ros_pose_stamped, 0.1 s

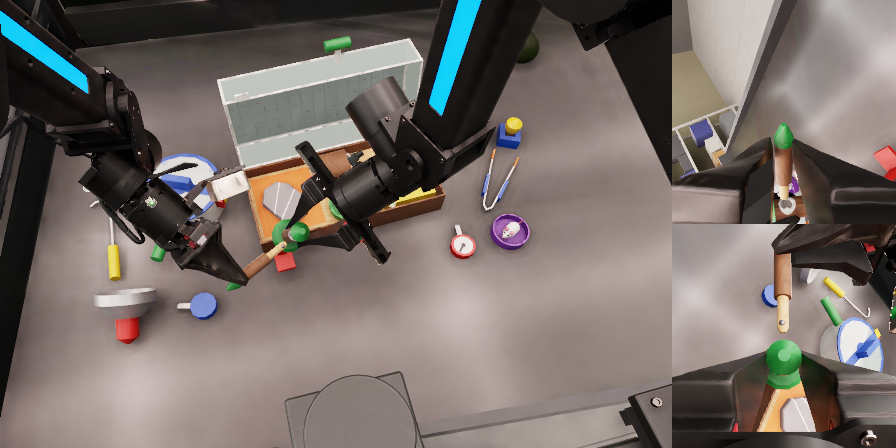R 327 14 161, 5 74 -67, 75 41 51, 22. L 285 99 166, -55 -57 -61, 55 30 -78, 14. Camera 32 38 713, 47 -11 -88, -24 -97 0
right_pose: {position: {x: 0.3266, y: 0.0141, z: 0.1605}, orientation: {x: -0.388, y: -0.828, z: -0.378, w: 0.145}}
right_gripper: {position: 0.0221}
left_pose: {position: {x: 0.2853, y: 0.0990, z: 0.1656}, orientation: {x: -0.414, y: -0.797, z: 0.422, w: 0.125}}
left_gripper: {position: 0.0137}

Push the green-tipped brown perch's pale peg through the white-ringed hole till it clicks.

right_pose: {position: {x: 0.3265, y: 0.0142, z: 0.1604}, orientation: {x: -0.388, y: -0.828, z: -0.378, w: 0.145}}
right_gripper: {position: 0.0000}
left_pose: {position: {x: 0.2858, y: 0.0984, z: 0.1665}, orientation: {x: -0.414, y: -0.796, z: 0.421, w: 0.133}}
left_gripper: {position: 0.0000}
